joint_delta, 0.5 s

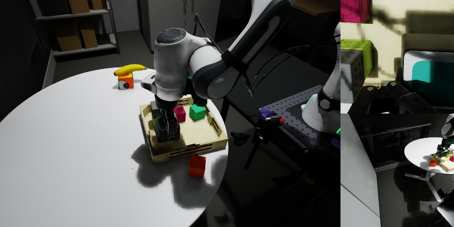R joints -13 29 -4 -113 -2 142 -3, 590 -196 98, -1 -1 -100, 18 98 -1, 73. Camera 801 263 653, -31 -65 -70, -90 44 0

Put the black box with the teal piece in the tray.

R499541502504505540498460
